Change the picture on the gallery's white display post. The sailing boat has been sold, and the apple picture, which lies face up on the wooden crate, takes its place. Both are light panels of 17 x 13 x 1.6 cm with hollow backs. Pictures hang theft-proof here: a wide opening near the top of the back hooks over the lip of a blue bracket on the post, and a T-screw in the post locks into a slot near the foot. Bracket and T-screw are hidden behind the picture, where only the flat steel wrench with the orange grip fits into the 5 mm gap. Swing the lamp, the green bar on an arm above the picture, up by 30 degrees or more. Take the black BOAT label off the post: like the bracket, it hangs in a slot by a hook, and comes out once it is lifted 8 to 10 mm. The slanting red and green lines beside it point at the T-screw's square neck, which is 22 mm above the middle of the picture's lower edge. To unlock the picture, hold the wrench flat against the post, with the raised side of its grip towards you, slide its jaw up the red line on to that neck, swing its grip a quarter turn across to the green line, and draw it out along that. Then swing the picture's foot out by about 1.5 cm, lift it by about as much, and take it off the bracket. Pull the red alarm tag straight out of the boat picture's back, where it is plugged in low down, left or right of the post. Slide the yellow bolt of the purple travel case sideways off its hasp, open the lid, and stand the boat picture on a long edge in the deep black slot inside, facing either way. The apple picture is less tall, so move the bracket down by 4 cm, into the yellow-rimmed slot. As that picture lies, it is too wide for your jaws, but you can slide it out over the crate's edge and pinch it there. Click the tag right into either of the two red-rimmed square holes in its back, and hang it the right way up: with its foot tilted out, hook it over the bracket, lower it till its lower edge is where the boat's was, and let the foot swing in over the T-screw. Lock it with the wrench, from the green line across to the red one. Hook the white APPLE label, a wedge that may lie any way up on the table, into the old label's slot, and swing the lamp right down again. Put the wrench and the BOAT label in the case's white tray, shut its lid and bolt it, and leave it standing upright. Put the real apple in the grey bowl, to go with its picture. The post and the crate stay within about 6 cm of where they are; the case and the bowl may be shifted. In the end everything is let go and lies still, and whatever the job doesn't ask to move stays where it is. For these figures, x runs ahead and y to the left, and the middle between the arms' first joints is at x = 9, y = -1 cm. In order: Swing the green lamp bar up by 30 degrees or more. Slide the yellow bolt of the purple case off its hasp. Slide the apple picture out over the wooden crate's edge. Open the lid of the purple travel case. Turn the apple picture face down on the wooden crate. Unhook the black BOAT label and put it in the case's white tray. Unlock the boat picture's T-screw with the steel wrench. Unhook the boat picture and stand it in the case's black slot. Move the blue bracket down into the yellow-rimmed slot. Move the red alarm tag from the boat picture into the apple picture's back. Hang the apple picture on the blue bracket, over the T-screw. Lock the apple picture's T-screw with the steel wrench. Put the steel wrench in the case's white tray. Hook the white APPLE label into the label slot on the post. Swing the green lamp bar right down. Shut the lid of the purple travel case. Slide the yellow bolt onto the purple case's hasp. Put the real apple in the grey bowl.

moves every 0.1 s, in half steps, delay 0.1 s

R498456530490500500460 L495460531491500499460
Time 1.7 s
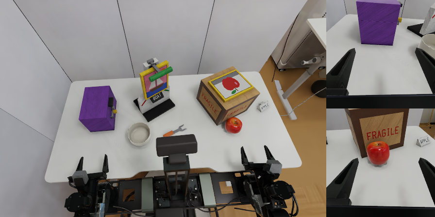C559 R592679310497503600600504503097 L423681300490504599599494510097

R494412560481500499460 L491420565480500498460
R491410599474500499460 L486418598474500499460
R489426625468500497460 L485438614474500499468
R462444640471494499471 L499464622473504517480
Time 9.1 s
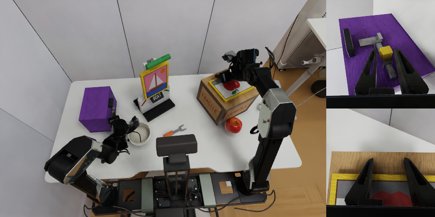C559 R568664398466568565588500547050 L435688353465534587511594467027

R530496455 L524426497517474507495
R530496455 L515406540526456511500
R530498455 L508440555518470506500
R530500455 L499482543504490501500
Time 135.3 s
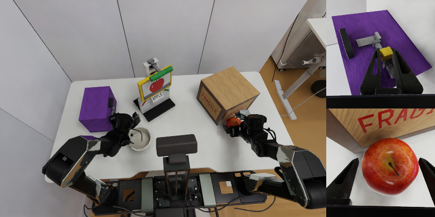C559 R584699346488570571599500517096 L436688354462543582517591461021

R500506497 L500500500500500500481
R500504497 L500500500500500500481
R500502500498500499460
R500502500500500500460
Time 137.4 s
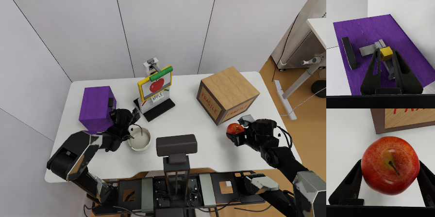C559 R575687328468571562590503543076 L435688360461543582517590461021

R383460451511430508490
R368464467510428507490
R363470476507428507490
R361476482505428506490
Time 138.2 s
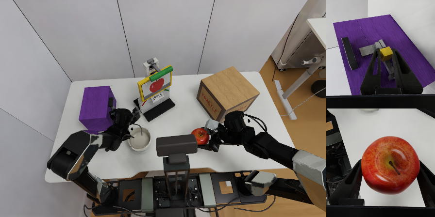C559 R528675319422561517522501598076 L435688360461543582517590461021

R367488491500436503490
R365490492499436502490
R365492492499436502490
R412502499497462500490
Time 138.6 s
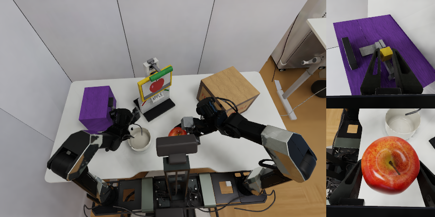C559 R504669317420558483478498597076 L435688360461543582517590461021

R459514503497488498490
R492510497
R496496495
R496492495
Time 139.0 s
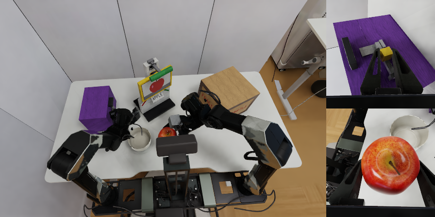C559 R499672317422559478473501596076 L435688360461543582517590461021

R496494495
R498494496
R500496497
hold
hold
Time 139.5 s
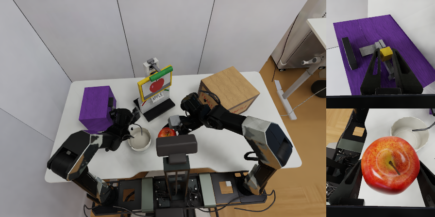C559 R499671317422559477472500596076 L435688360461543582517590461021

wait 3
L500500500503500500514
L500500500503500500511
L500502497500500500508
L497510493
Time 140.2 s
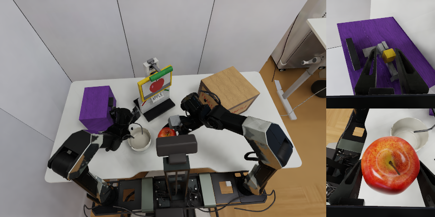C559 R499671317422559478472500596076 L436688361462541583518591463030

L497506493
L498502496
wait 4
R457514509 L510484475501498498500
R414526514 L522466449502498494500
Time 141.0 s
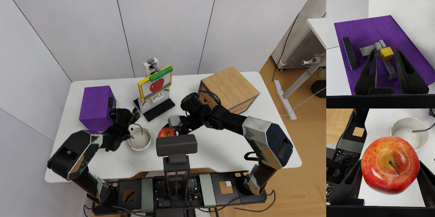C559 R497671318422558479473499596076 L435688359460543581518590461030

R396540514 L519426440510498473500
R403552509 L507394441518494451500
R433544508 L492370445523490440500
R455534507 L487368446524490439500
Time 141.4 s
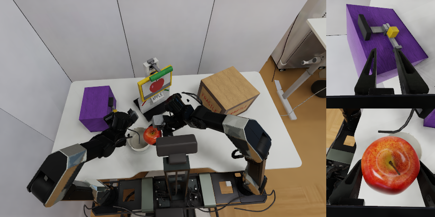C559 R480676320422558478472499596076 L436673347468547582544584469030

R479520505 L482386446524486436500
R490510503 L479402443525486434500
R497506500 L479436443524488436500
R499504502 L477462442523486437500
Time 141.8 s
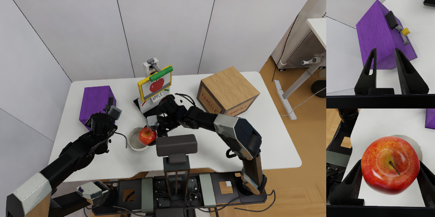C559 R478678321422558478472499596076 L433655336482545587580558487030

R499504502 L477494442521486436500
R499504502 L479514440521486436500
L477524439521486436500
L479528440521488436500
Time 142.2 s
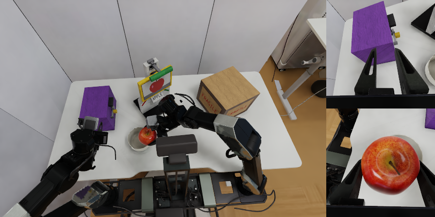C559 R477678321422558478472499596076 L429656324492539592599517502030

L484518464514492463500
L490506486504496491500
hold
hold
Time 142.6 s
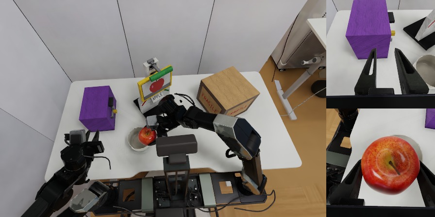C559 R477678321422558478472499596076 L427659320495534594600500505030

hold
hold
hold
hold
hold
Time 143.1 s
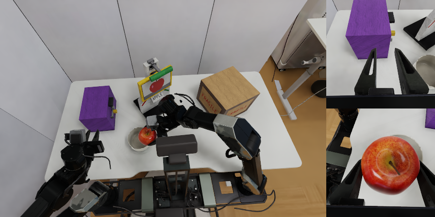C559 R477678321422559478472500596076 L427658320495534594600500506030

hold
R479506509
R457514516
R443528521
R444540517
R464534509
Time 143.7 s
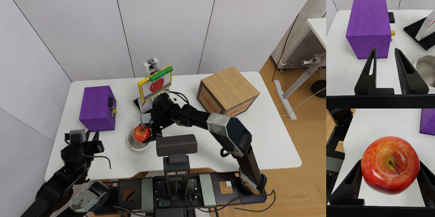C559 R469680325421558478473499596076 L427658320495534594600500506030

R480540503
R490542500
R493538500
R497538498
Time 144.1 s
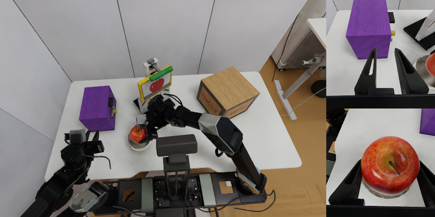C559 R466686326422558478472499596076 L427658320495534594600500506030

R500530497
R500524497
R500522497
R500520497
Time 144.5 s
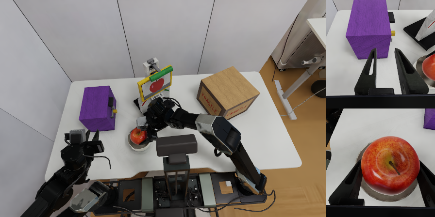C559 R466690326422558478472499596076 L427658320495534594600500506030

R501514496
R501514496
R500516497
R500514497
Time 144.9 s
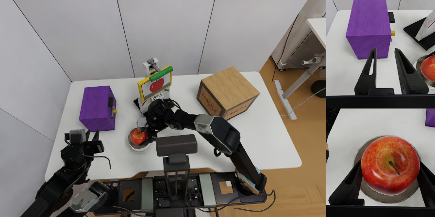C559 R466693326422558478472499596076 L427658320495534594600500506030

R500510497
R500504497
hold
R500502497
hold
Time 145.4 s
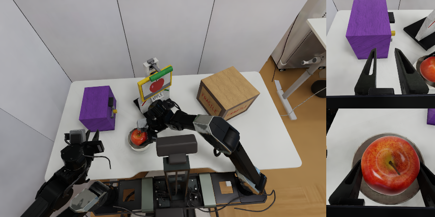C559 R466694326422558478472500596076 L427658320495534594600500506030

hold
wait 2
R500500500500502500514
R500500500500502500508
R501500498500500500506
